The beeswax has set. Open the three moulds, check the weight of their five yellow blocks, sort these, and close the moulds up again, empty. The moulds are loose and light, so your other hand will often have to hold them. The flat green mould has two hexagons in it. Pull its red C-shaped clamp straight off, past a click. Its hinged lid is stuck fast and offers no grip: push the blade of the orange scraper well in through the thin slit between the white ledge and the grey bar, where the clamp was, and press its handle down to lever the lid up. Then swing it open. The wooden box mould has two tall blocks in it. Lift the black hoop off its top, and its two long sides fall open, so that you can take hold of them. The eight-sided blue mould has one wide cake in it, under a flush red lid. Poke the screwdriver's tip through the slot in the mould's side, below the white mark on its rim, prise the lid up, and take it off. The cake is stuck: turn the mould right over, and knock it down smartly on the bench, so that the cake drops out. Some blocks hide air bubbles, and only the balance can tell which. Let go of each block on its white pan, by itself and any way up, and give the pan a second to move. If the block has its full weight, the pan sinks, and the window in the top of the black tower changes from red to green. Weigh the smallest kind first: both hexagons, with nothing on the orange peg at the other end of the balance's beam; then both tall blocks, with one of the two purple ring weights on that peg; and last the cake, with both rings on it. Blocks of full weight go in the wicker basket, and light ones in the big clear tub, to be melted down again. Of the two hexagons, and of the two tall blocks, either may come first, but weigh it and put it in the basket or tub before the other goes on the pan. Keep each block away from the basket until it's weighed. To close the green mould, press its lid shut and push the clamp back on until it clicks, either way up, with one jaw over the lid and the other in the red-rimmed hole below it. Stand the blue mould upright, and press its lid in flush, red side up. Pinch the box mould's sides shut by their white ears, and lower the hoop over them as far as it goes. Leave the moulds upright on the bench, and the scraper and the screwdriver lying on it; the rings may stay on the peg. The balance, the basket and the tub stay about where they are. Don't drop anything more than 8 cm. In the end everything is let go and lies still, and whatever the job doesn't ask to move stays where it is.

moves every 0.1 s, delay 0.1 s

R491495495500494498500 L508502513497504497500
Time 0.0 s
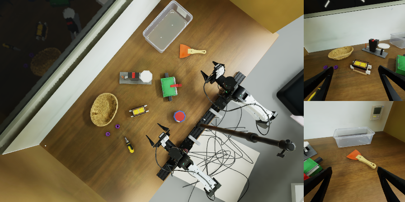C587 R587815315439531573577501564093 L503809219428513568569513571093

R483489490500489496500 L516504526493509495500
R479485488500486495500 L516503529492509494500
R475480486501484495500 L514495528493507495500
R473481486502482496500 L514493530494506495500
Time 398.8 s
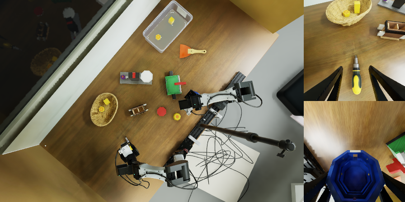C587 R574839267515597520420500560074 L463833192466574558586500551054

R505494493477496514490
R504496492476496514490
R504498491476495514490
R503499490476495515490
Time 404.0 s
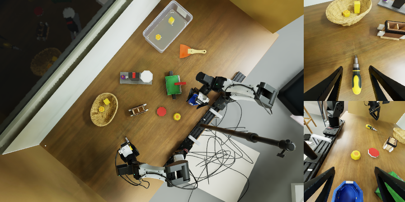C587 R568826255445545430417483554076 L463833192466574558586500551054

R474508479497525480500
R469509482499526481500
R464508484501526484500
R468503494502522489500
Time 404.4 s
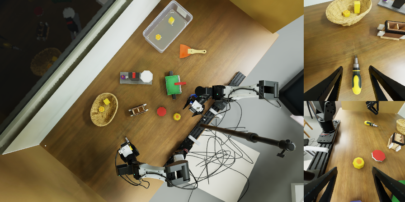C587 R561827243444553436423496564072 L463833192466574558586500551054

R463497494504523494500
R461497487505522497500
R459498481505521497500
R468496492504519499500
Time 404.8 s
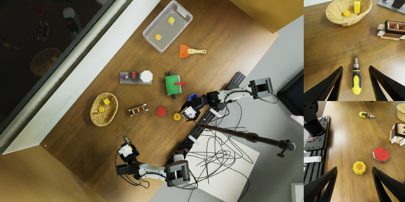C587 R554830236442562447433501574072 L463833192466574558586500551054

R475502503503516501500
R480507507502513502500
R485514505502510501500
R490515503502508500500
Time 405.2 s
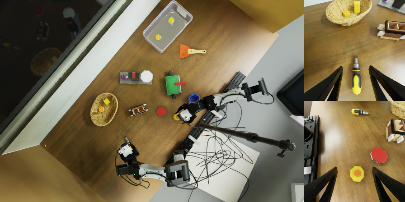C587 R548833234437564455441500581072 L463833192466574558586500551054

R494515503503506499500
R497515503503505499500
R497512503502505499500
R498511503502505500500
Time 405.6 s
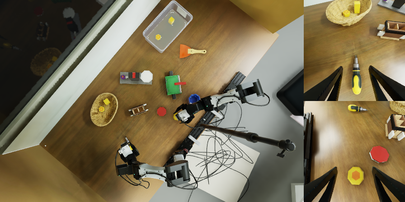C587 R546837235437565457444500583072 L463833192466574558586500551054

R497511502502505500500
R498511502502504499500
R498509503502504499500
R498505502502504500500
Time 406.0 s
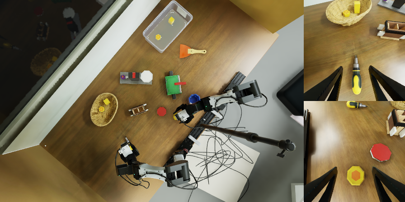C587 R546840235437566459445500584072 L463833192466574558586500551054

R497503502502504501500
R498503502502503501500
R498503502502503501500
R498502502502503501500
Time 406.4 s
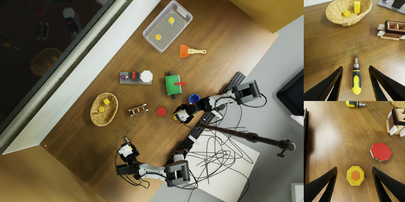C587 R546841235437566459446500584072 L463833192466574558586500551054

R498502502501503500500
R499501502
hold
hold
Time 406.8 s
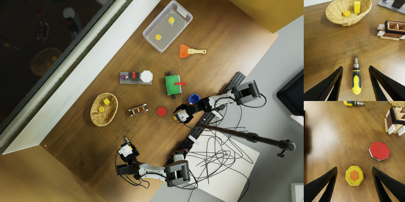C587 R545841235436566462448499585072 L463833192466574558586500551054

hold
R500507501501500498500
R500514503502500496500
R500512503502500496500
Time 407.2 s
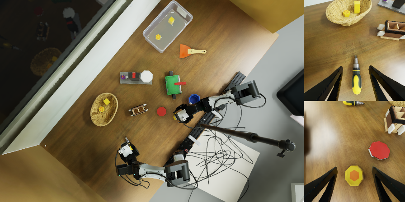C587 R545843235436567463448499586072 L463833192466574558586500551054

R499509502501500497500
R498507502501500498500
R499509502501500497500
R498504502
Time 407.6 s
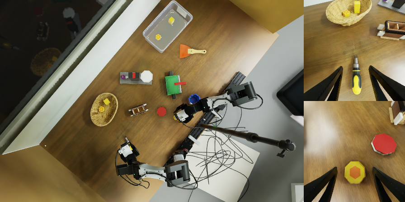C587 R547848236440571464448500586072 L463833192466574558586500551054

R497502502501500499500
R497503502
R498505502501499498500
R498506502
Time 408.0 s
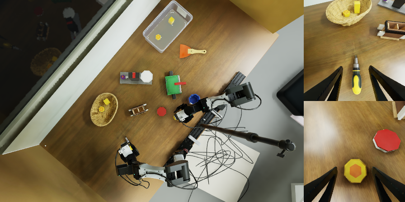C587 R548850236442573465448500586072 L463833192466574558586500551054

R498504501501499499500
R497501500
R496498500
R495497501
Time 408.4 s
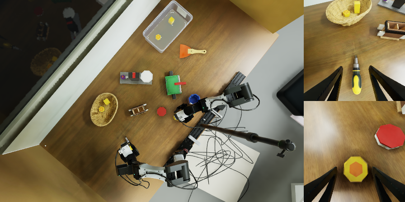C587 R548852236444575465448501586072 L463833192466574558586500551054

R495497501
R495497500
R496497500
R496497500
R496497500
R496497500
R497498500
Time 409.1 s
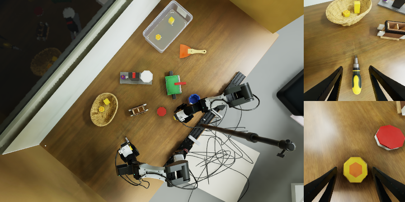C587 R548852236443575465448500585072 L463833192466574558586500551054

R498499500
hold
hold
hold
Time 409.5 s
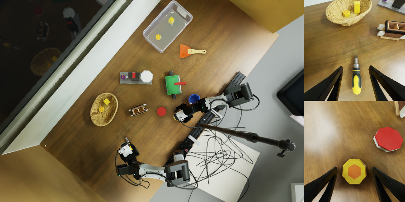C587 R547851237443574465448500585072 L463833192466574558586500551054

hold
R500500500499500500460
R500500500499500500460
R501500500499500500460
R501500499500500500460
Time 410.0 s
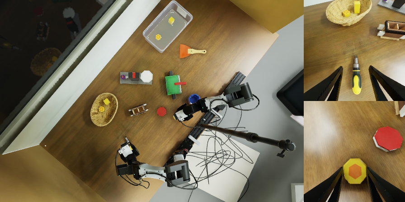C587 R547851237443574465448500585048 L463833192466574558586500551054

R501500499500500500460
R501500499500500500460
R497488498498500503490
R494476497497500507490
R492469497496500509490
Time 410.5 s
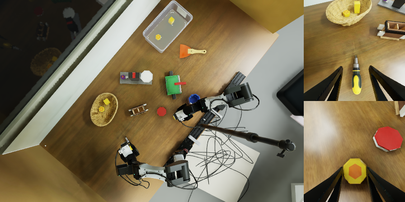C587 R547851237443574465448500585048 L463833192466574558586500551054

R491466497496500510490
R496455498497500507490
R499441499499500504490
R493423500498501506490
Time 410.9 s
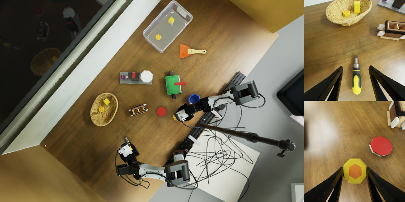C587 R547842237440572464448499585048 L463833192466574558586500551054

R486414501497502509490
R481438514498506506490
R475462526499510502490
R477481528500510499490
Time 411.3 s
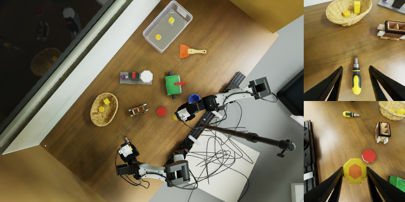C587 R543821239437569465451498587048 L463833192466574558586500551054

R477490529500510498490
R475494531499511499490
R473495534499512500490
R481495522499508500490
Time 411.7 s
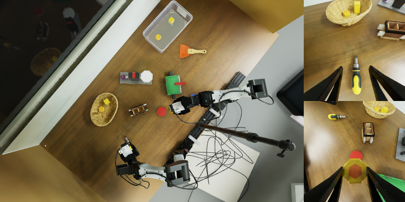C587 R535819250435571474463499593048 L463833192466574558586500551054

R481494522499509501490
R477493526499510501490
R473495535499513500490
R480495526500510500490
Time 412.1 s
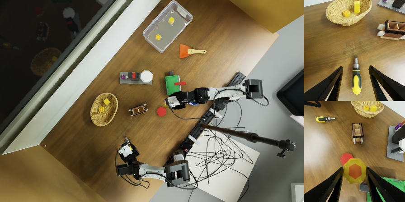C587 R528819258433572480472500596048 L463833192466574558586500551054

R480495526500510500490
R478495529500512500490
R473496537500514500490
R482497527500511500490
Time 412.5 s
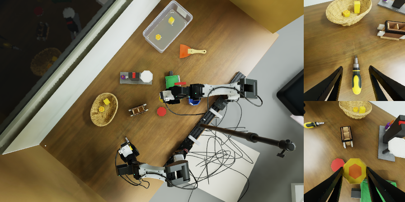C587 R521818265432572485480501598048 L463833192466574558586500551054

R482497528501511499490
R479496531501512499490
R473495539501515500490
R482496529501512500490
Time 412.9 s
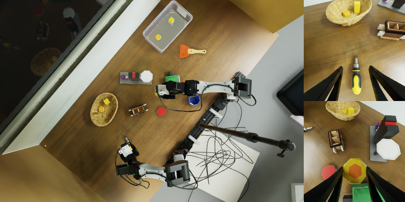C587 R513818275432573493492501600048 L463833192466574558586500551054

R482497529501512500490
R479497532500513499490
R474497539501515499490
R483498530501512500490
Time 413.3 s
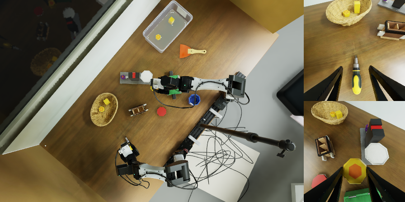C587 R506818284432574501503501600048 L463833192466574558586500551054

R483500529501512500490
R480501531501513500490
R477503536501514499490
R485504530501512499490
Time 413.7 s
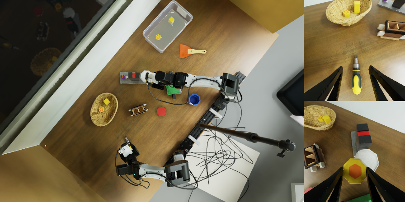C587 R499819293433574508513501599048 L463833192466574558586500551054

R491509520501509500490
R494512513501506500490
R494514510501505500490
R496515510501504500490
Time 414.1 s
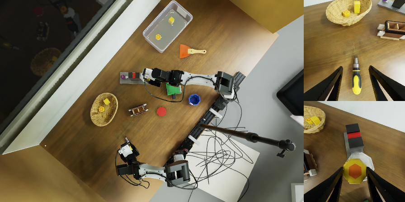C587 R496822297435575512519501598048 L463833192466574558586500551054

R496512509501504501490
R498511509501504500490
R501513507501504499490
R501515507501504499490
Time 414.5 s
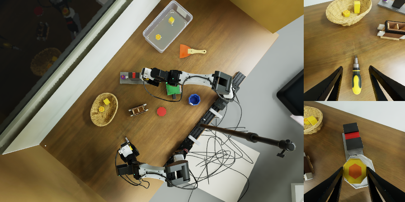C587 R493825299434574513520501598048 L463833192466574558586500551054

R502515507501504499490
R504517507500504497490
R505516506500504497490
R505513506500503497490
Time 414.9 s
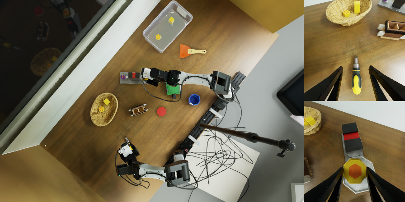C587 R492827299433573513521501598048 L463833192466574558586500551054

R505510505501503498490
R505509505501503498490
R505509505501503498490
R505509505501503498490
R504509504501503498490
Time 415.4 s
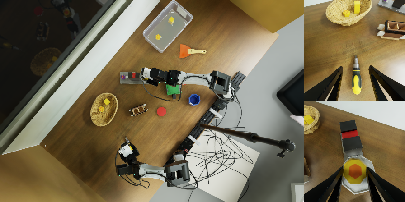C587 R493828300434574514522501598048 L463833192466574558586500551054

R503507503
R502504502
hold
R501501500500500500523
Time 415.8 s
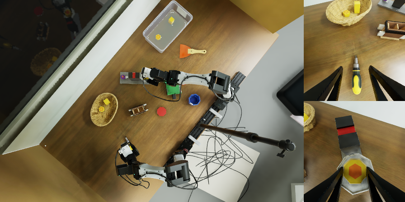C587 R493830301435575516524500597048 L463833192466574558586500551054

R501500500500500500523
R501500500500500500519
hold
hold
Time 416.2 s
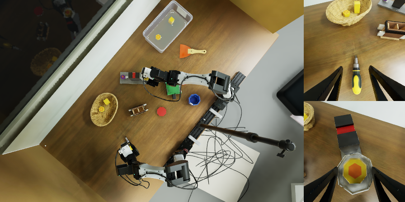C587 R494831301436575516524500597069 L463833192466574558586500551054

hold
R499485500500499503500
R498472500501499506500
R498473500501499506500
R498473499501499506500
R498476498501499505500
R499478498500499504500
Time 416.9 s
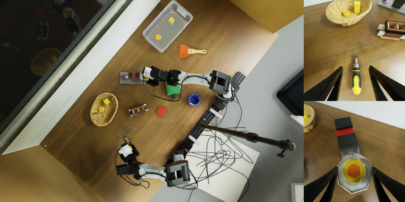C587 R494829301435574517525500597069 L463833192466574558586500551054

R498479498500499504500
R498479498501499504500
R498481498500499504500
R499488498
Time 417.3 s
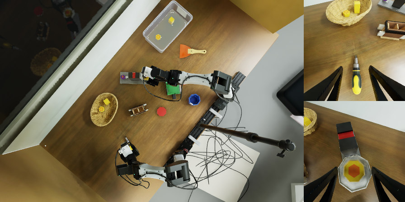C587 R493826301433572517525500597069 L463833192466574558586500551054

R499495498
hold
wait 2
R498495499498500491500
R496490499495499483500
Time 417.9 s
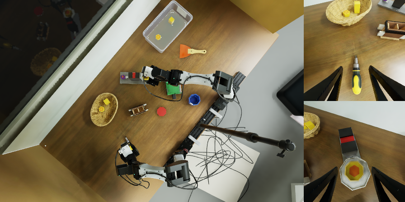C587 R494824301434574516524500597069 L463833192466574558586500551054

R488486502496500486500
R486499503497500488500
R492515502497500491500
R493519502498500495500
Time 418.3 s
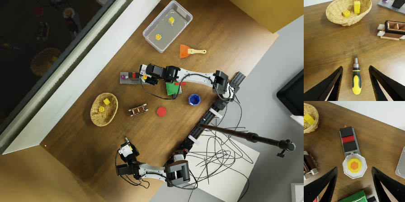C587 R494817301447583513524500597069 L463833192466574558586500551054

R495516501
R495512501
R495512502
R496513502
